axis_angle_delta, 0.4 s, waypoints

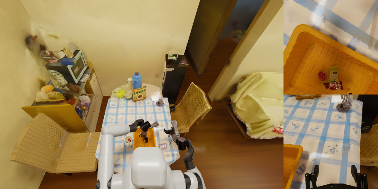R 454 -246 166, 79 16 -59, 18 -98 -2, 71. L 404 -5 73, -1 0 -100, -83 -56 1, 65. Camera -78 46 1254, 68 -3 -74, -3 -100 1

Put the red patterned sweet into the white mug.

right rotation: -0.98 -0.19 0.05 0.1
left position: -0.2 0.2 -5.5; rotation: -0.18 -0.06 0.98 0.1; gripper: 6.5
